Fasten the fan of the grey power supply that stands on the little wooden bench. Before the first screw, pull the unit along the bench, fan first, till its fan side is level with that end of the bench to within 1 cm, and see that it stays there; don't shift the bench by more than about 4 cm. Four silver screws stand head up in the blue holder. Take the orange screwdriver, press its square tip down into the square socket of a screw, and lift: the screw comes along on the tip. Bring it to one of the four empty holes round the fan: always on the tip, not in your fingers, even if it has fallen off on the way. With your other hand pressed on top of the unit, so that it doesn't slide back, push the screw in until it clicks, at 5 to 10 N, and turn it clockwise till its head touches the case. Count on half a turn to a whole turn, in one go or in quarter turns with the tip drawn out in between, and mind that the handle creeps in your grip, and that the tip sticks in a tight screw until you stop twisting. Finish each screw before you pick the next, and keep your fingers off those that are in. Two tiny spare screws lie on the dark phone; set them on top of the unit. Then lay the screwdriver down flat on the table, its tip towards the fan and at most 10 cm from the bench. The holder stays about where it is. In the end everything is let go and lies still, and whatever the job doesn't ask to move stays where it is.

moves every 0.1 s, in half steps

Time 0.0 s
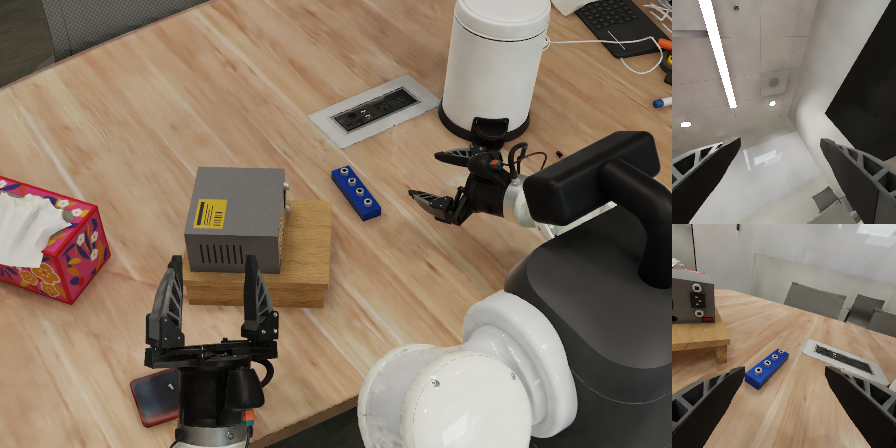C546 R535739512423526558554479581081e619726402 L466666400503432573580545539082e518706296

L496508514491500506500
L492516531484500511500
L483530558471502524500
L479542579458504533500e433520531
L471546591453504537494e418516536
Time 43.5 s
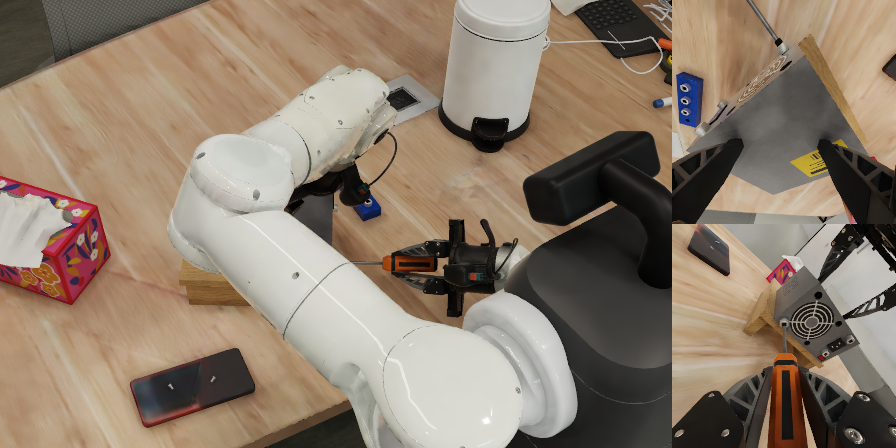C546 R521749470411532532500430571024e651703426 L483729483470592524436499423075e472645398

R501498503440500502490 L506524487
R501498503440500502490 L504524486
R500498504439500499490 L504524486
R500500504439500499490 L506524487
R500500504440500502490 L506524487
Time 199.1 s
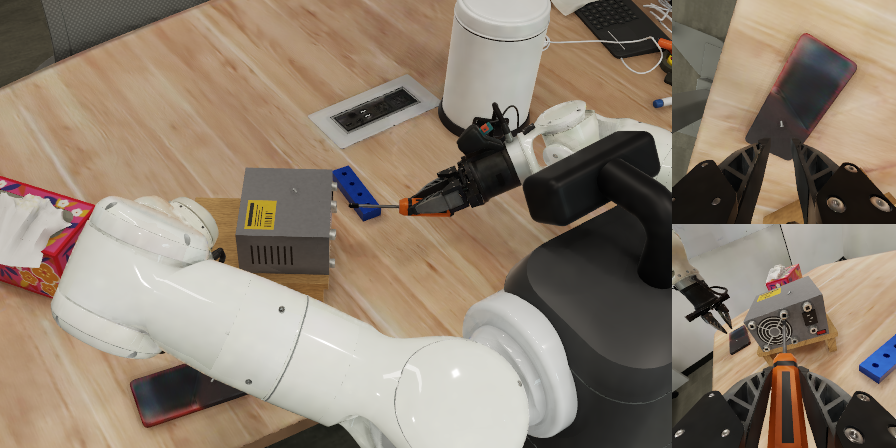C546 R527733485410541486502536593024e647693444 L454751427506600507422500562021e455634365

L497506498
hold
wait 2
L500514500
L500528500
L503542499
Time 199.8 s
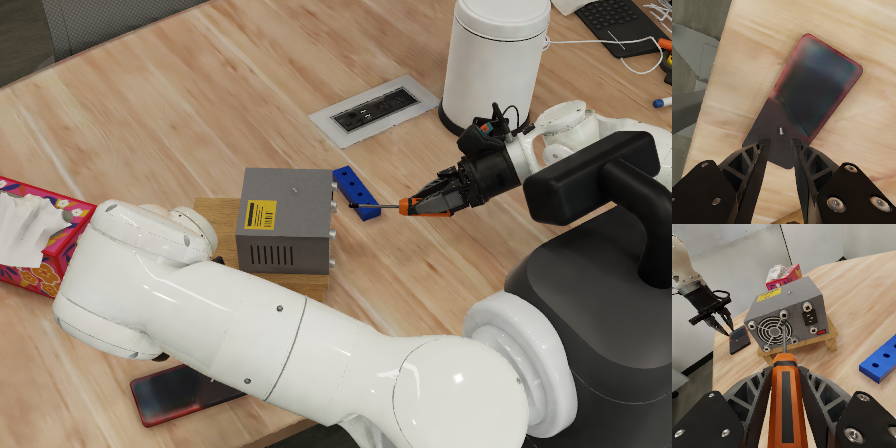C546 R527733485410541486502536593024e647693444 L453755427505600507422500563021e455636367

L503550502
L504542500
L503530499
L501518503
L501514503
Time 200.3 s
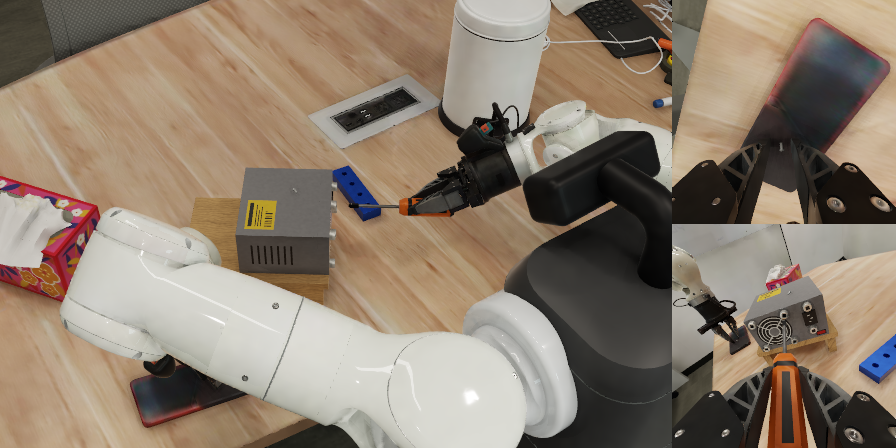C546 R527733485410541486502536593024e647693444 L453764427505600506422500563021e454641370

L501506503500500500491
L501502503500500500491
L502500501501500498494
hold
hold
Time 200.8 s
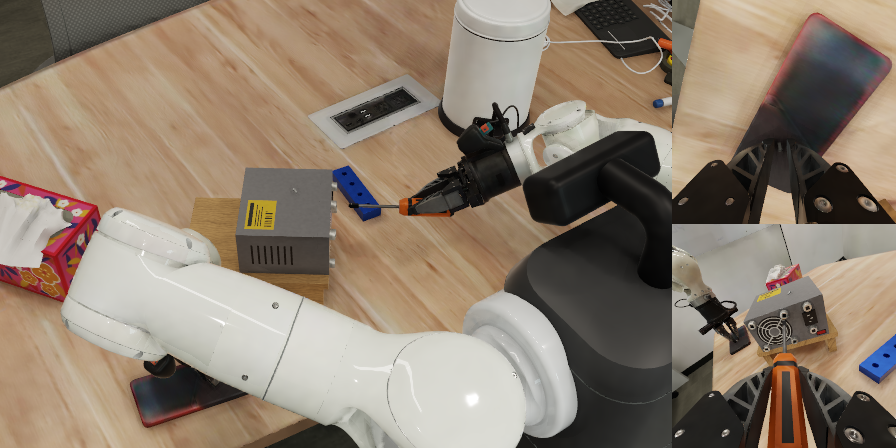C546 R527733485410541486502536593024e647693444 L453764427506600507422500563012e454641370

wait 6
L502500501500500500488
L502500501500500500488
hold
hold
hold
hold
hold
L500490500
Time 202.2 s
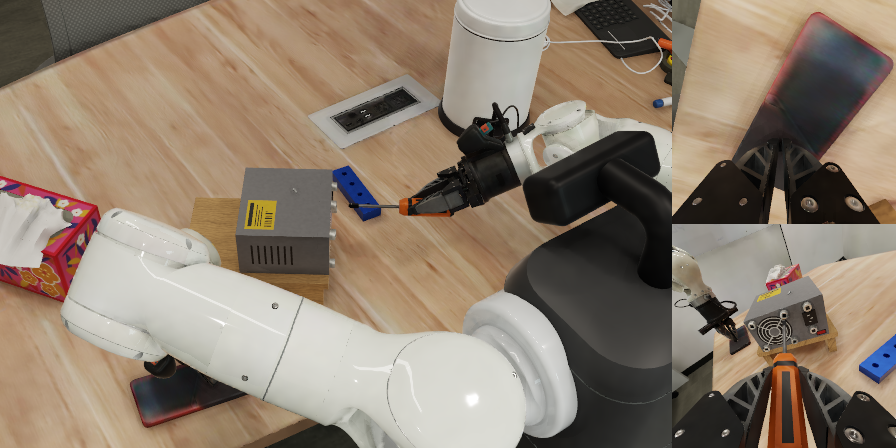C546 R527733485410541486502536593024e647693444 L454764427506600507422500563003e454641370

L500480500
L497466501
L496458500
L496466500
L496478500
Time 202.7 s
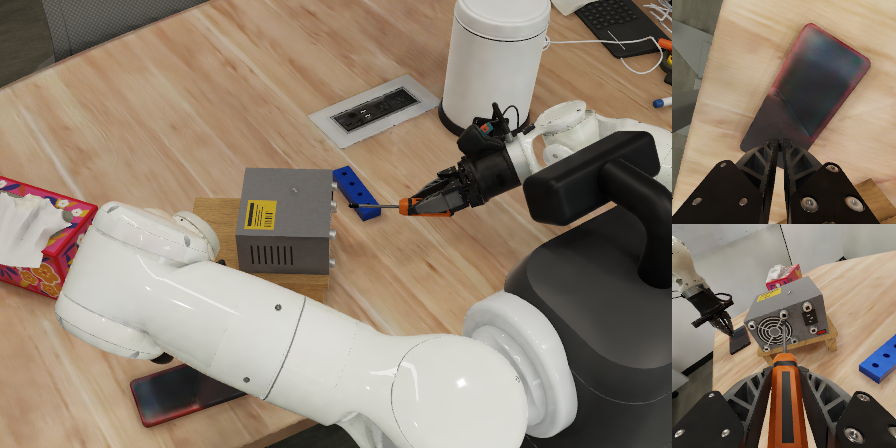C546 R527733485410541486502536593024e647693444 L454756428506600507422500563003e455637367

L498490496
L497496498
L497500498
L497500498
L497500498
L497500498
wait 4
L501484506
L505470510500502500497
